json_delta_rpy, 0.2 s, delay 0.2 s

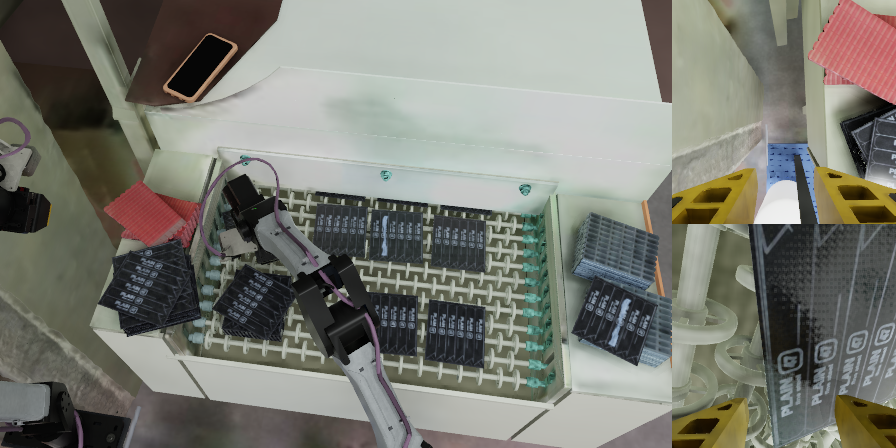R 437 27 134, 38 6 -92, 84 41 37, 45. L 273 361 418, 44 1 -90, 0 -100 -1, 29. Camera -147 -201 1213, 51 8 -86, 15 -99 0

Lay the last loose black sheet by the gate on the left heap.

{"right": {"position": {"x": 0.2, "y": 0.4, "z": -0.9}, "rotation": {"roll": -0.1, "pitch": 0.1, "yaw": -0.1}}}
